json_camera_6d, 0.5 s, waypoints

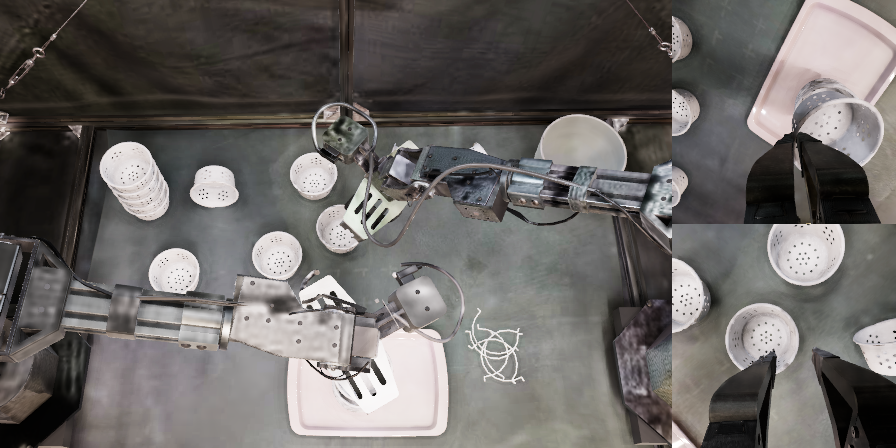R 38 -27 968, -33 16 93, 62 -71 34, 26. L 16 153 818, 10 22 97, 50 83 -24, 1. Camera 955, -1 -40 -92
{"right": {"position": [0.038, -0.027, 0.968], "rotation": [-0.715, -0.687, -0.131, 0.619, -0.709, 0.339], "gripper": 0.026}, "left": {"position": [0.016, 0.153, 0.818], "rotation": [0.858, -0.513, 0.026, 0.503, 0.829, -0.244], "gripper": 0.001}}

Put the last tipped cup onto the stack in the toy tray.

{"right": {"position": [0.030, -0.024, 0.996], "rotation": [-0.706, -0.694, -0.143, 0.619, -0.702, 0.350], "gripper": 0.028}, "left": {"position": [0.014, 0.160, 0.829], "rotation": [0.863, -0.503, 0.038, 0.497, 0.835, -0.235], "gripper": 0.000}}
